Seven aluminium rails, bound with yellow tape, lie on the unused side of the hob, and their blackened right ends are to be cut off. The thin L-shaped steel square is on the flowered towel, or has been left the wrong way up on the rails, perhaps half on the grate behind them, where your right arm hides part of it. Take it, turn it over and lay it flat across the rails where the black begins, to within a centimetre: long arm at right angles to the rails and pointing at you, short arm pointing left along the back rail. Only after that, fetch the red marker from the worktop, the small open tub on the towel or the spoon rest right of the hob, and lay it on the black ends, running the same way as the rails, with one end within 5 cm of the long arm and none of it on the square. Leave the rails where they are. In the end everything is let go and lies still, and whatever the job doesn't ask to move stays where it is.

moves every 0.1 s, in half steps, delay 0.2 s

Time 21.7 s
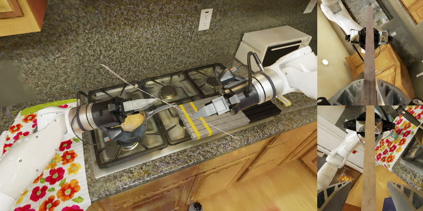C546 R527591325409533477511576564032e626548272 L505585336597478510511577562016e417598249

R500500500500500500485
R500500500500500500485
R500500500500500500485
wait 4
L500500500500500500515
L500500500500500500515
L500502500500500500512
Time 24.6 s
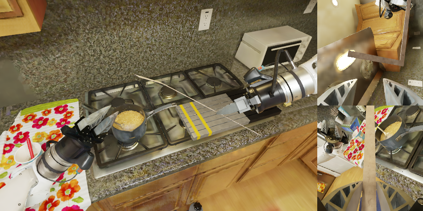C546 R551600336416554501541562566017e625542259 L473589330572451550536587533037e408601216

R553530524508518484490e483478472 L453508489476484474500
R553532524508518484490e479478475 L454510487474484473500
R555536525507518481490 L451510488473484475500
R555538525507518481490 L454512487475486476500
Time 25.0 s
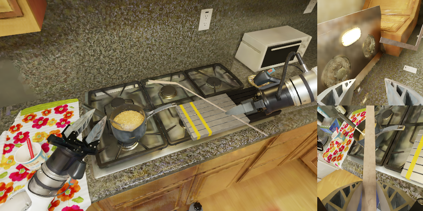C546 R561606341424563515556552565017e624539254 L463591329555449566550584523039e408598204

R554538527508518484490 L450510490476484474500
R555540525508518484490 L450514490474484473500
R555542525508518484490 L450514490476484474500
R552544526508518484490 L447518493476484474500
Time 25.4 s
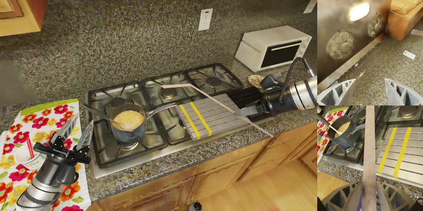C546 R573615348437572530571538559017e621537250 L451593327536455582564575514039e410593192

R552546526508518484490 L449520494476486474500
R531530514505510491490 L470510495485492484500
R531530514505510493490 L470512495485490484500
R543542522507514488490 L456518498481486478500
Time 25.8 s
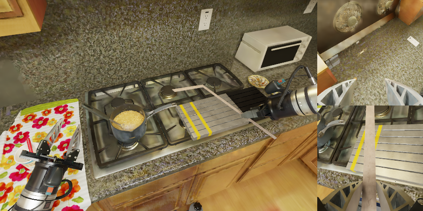C546 R582622353447575540580528553017e621536249 L442597326521463591574566509039e413589185

R530534511503510493490e493494508 L469510497486492486500
R526536510500510494490e493496512 L468512499486492486500
R542546520504514489490 L455520500481486478500
R532538512503508493490 L468510499487490484500
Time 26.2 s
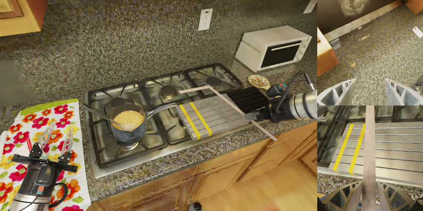C546 R589628357456576547586520547017e621536251 L434601326509473596582557508039e415587180

R528540511503508493490 L468512499487492484500
R539548521504512489490 L452524503481488478500
R526538510501510492490 L465512502487492484500
R522536508500508494490 L469510503488492487500
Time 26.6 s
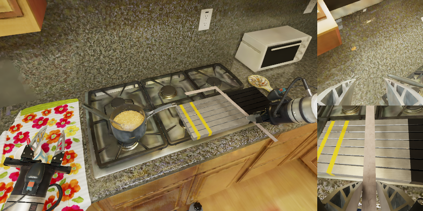C546 R595635361465577553590512542017e621537253 L426606326499484599588547508039e416585177

R530538516505510493490 L462522505485490484500
R531540514503510493490 L464518506487490484500e502488501
R523534507500506494490e499502519 L470514506490492488500e499490504
R517526506502504494490 L474514505493494491500
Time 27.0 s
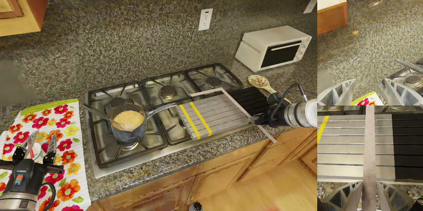C546 R601641364472577557593506537017e622538256 L419609327492494599592539510039e417584176

R517522506501506496490 L480514503495496492500
R512520502499504497490 L485510505494498493500
R510518502499504497490 L488508504496498494500
R511514504 L488502504498498495500
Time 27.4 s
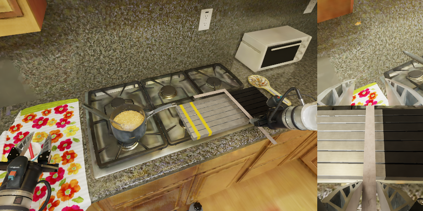C546 R604645366477578559594503534017e622539258 L414613328488501599594533511039e417583176

R507512505501502498490 L490506503496498494500
R509512505501502496490 L490504505495498496500
R507512503 L492502504497498497500
R500508500 L497498503
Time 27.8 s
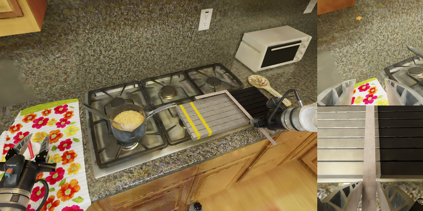C546 R606647367479578560595501532017e623540260 L411615328486505599594531512039e417583176

hold
hold
hold
hold
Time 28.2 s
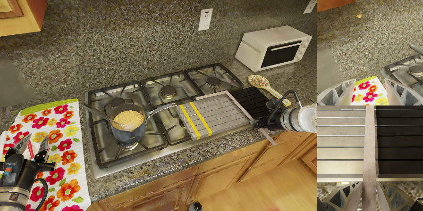C546 R606648367479578559595501532017e623540260 L411615329486505599595530512039e417583176

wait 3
R505508504 L474518505491494490500
R508516507 L449536511484488481500
R509516505501500498490 L455526511487490484500
R509516504 L459528512487492484500
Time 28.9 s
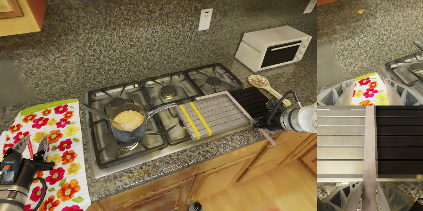C546 R606649368479578560595500532017e624541261 L404619330481514597596524515039e416584178

R509518504 L452534514482490480500
R507516503498500499490 L455528511487490484500
R506514500 L459522512489492485500
R504512501 L457534512483490483500
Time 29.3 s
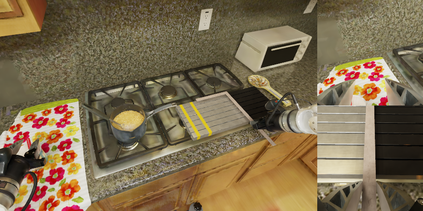C546 R607652368480578560594499533017e624542263 L396625332477525594597515520039e414586181

R502510501 L456524514487490484500
R502506501 L479512509495496492500
R502504501 L483512506495496492500
R502506501 L481516506493496491500
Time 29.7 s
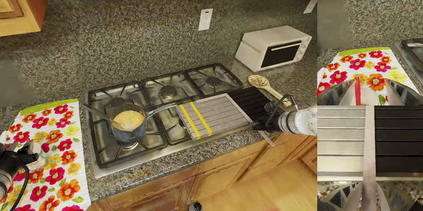C546 R608654369480578559594499533017e625543264 L388631333475536590597507524039e412588185

R502506501 L478512507494496493500
R503504499 L485510507494496493500
R501504498 L489508507496498494500
R501504498 L490506505498498495500
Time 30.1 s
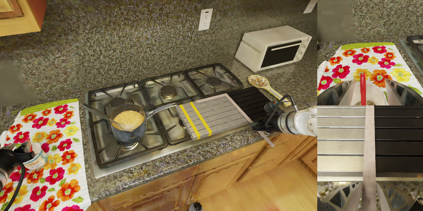C546 R608654369480578560594499533017e625544265 L385634334474543586596503527039e411589188

R501506498 L489510502496498494500
R501506498 L490508505495498496500
R501506498 L490506505497498497500
R501504498498500499515 L495502502
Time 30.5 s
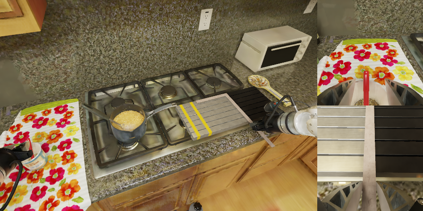C546 R608655369480578560594499533017e625544265 L382636335474547585596501529039e411590190

R501504496498500499515
R501504496498500499512
hold
hold
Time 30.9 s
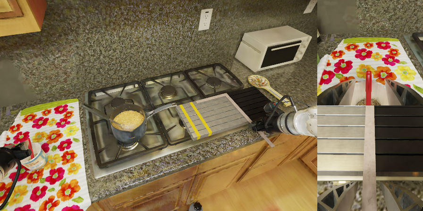C546 R608655369480578559594499533030e625544265 L381636335474547584596500529039e410591192

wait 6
R501484498 L492522521497500501494
R501468496 L485544539494500500494
R503460499 L488556544492500499491
R501448496 L494546534496500500492
R500436494 L497538525498500499494
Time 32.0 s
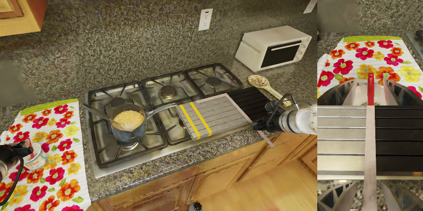C546 R608651368480578559594499533030e624541262 L378642340474549583596501530032e409593197

R501424498503502499508 L500526513
R497420501504500500508 L500516506
R495438502504500500505 L499508502
R499468504e482484491 L500506500499500502494
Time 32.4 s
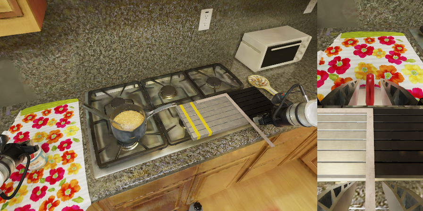C546 R608639366480579559594499533037e620537257 L378646344474550583595501530026e408595201

R497490501e489490502 L502506501499500502494
L503506499500502500488
L503504499500502500488
L496502499500500500490
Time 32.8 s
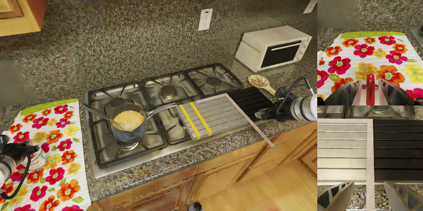C546 R608635367481578560595498532038e618534255 L378647344474550583596501529017e408595202

L496500499500498500493
L498500499500500500495
L504500501500500500495
R485488499497492501500 L501490503500500500504
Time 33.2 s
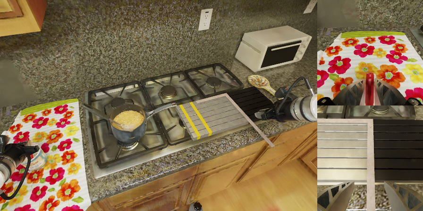C546 R608635367481578560595499532038e617534255 L378647344474550583596501530011e408595202

R472476496497484503500 L500478504
R471470498499480502500 L499448508
R471470498499482502500 L496426509
R483480500499490502500 L496440509
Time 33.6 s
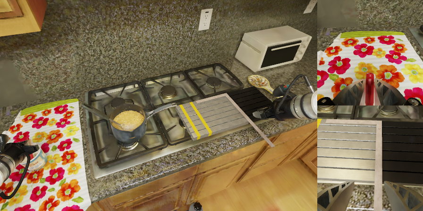C546 R603632366474579556591501541038e617534255 L378644344474551582596501529011e408595202

R483480500499490502500 L499444508
R480482497497488501500 L502444507
R481480499499488502500 L498430510
R491488501500494500500 L498460506
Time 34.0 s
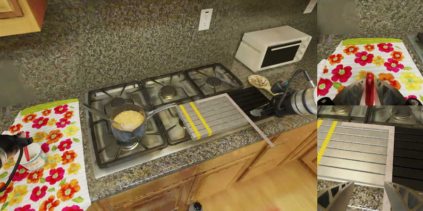C546 R598628365468579552587503549038e617534255 L378632345474551582596501529011e408594202

R494492500500494500500 L505470504
R490492498500494500500 L511472500
R491490501500494500500 L515466501
R492492499 L513472500
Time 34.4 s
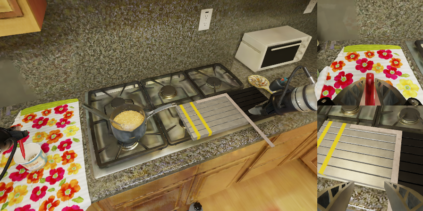C546 R596625364465579550585504553038e617533255 L378626345474550582596501530011e408593203

R496494500500496500500 L509478499
R496496499 L506480500
R497496501499498502500 L504480500
R494496500497496501500 L507480498
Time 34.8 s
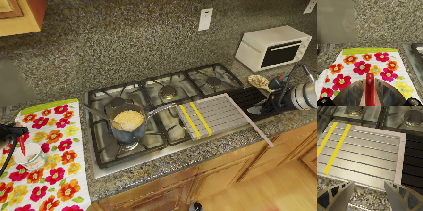C546 R594624364463579549583504556038e616533255 L380622345474550582596501529011e408593203

R496496500 L507480498
L504486500
L500490500
L500494500
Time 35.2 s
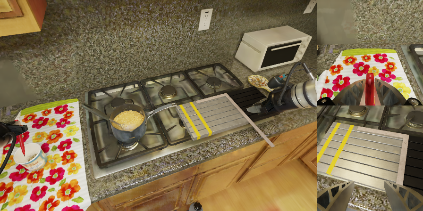C546 R593623364462579548582505557038e616533256 L381620345474550582596501529011e408592203

L502494501
L502494501
L500494500
hold
hold
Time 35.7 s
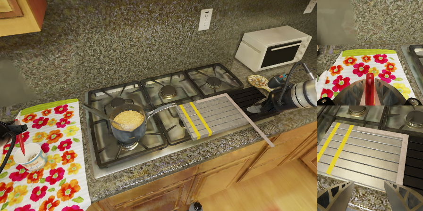C546 R593623364462579548582505557038e616533256 L382619345474550583596501529011e408592203

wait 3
R477496500499492502500 L529494496506504496500
R454490502499484502500 L559486492511508489500
R445488503499480504500 L570490485511510487500
R446490501499480504500 L566488484512510490500
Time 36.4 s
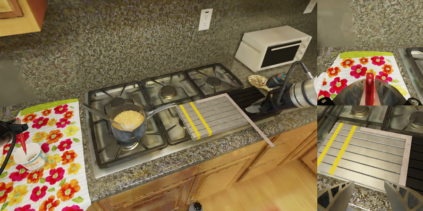C546 R589622364459579545579506561038e616534257 L388617345478547585596496527011e408592200

R446490501499480504500 L568490483512510490500
R446490501497482503500 L568492485511508487500
R446490501497482503500 L568492485511508487500
R447490499499480502500 L570490485511510487500
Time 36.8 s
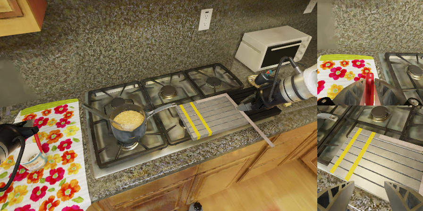C546 R577620364450578536568510573038e616534262 L403613342489539592597484518011e410590192

R448490497499480502500 L568492485511510489500
R448490497499482504500 L566494489512510490500
R446490497497480503500 L570496490513510488500
R448490496497480503500 L570498490511510487500
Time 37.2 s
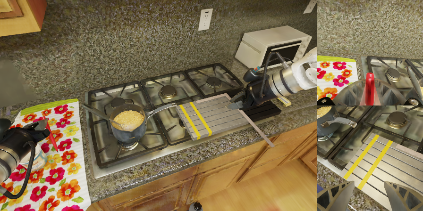C546 R567618364444578529559511580038e614535267 L416610340498531595597476510011e412589187

R448490496499482504500 L572496495511510487500
R449492494499482504500 L574496498512510485500
R449490494499480504500 L574498498512512485500
R451490494497480501500 L572500501514512486500
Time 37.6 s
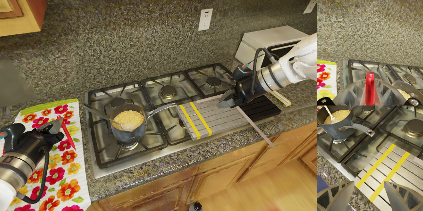C546 R555615362438576519545515588038e612535273 L432607339508519598594465499011e412588185

R452492493497480501500e474498531 L573502504514512486500
R452492493499482502500 L577504505511512487500
R452492493499482504500 L576502507514512486500
R450488490497480503500 L579502511514514486500
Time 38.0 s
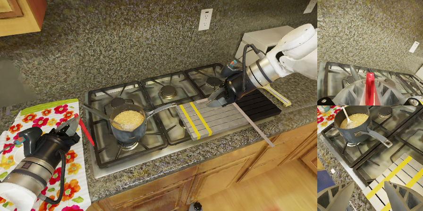C546 R547613360436576510534516593038e608536278 L444605340516509598590458489011e412589187

R454490491497480501500 L579508511512514485500
R454492491499480502500 L578504514514512486500
R455492489499482504500 L580508515514514486500
R455492489497482503500 L580508515514514486500
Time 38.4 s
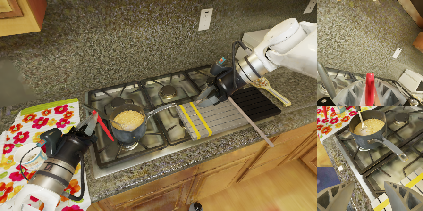C546 R536610358433574499519519596038e603537284 L461604343525494597583450475011e409594196

R455490489497480501500 L575508517515512484500
R455490489499480502500 L578506519515514484500e500562564
R456492488499480502500 L578508519514514486500e507568562
R457492488497482503505 L572502518516512485500
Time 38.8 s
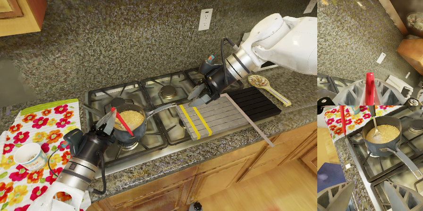C546 R529608356432572489506520598038e599538289 L474605346532482593576446464011e408601206

R456492488497480503505 L576502520516512485500
R457492488499480504500 L576506520515512484500
R459512489499490502500e489514519 L578506519515514484500
R463528490e500510511 L573506517514512486500
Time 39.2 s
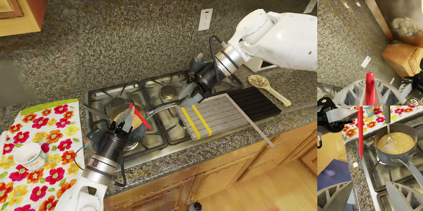C546 R519607353432571479492522597042e594540294 L489604350536466587566444450011e412614220

R469532486 L563506515511510489500
R476524489 L552504511508508490500
R478522490 L526502505504504495500e520528516
R479520492 L510504502e510516502
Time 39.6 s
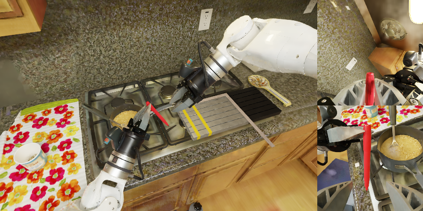C546 R514611351432570478492522597042e593541296 L499604353539457582559443442011e416622229

R481518493
R483516494
R485514494 L503504499
R487512495 L503504499
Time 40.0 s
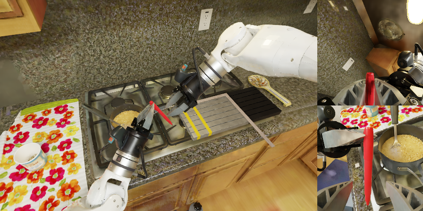C546 R511615350432570478492522597042e592542297 L500604353539457581558443442011e418624230

R487510495
R487510495e504508506
R489508496e506508507
R494504498
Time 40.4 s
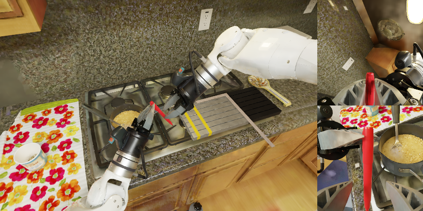C546 R509617349433571478492522597042e591542297 L500604353539457581558443442011e418624230

hold
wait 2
R500502500500500500494
R500502500500500500494
R500500500500500500488
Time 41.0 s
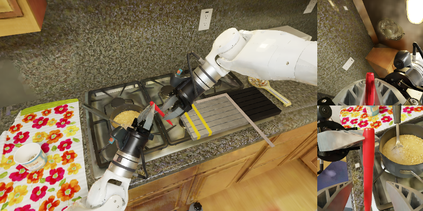C546 R508618349432570478492522597041e592543298 L501604353539457581558443442011e418624230

R500500500500500500488
R500500500500500500488
R500500500500500500488
R500500500500500500488
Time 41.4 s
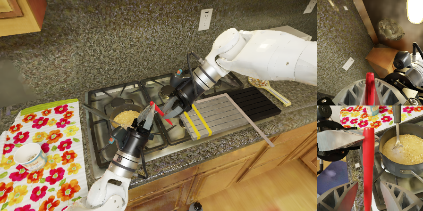C546 R508618349432570478492522597024e592543298 L501604353539457581558443442011e418624230

R500500500500500500490
R500500500500500500492
R501500503500500500494
R501500503500500500494
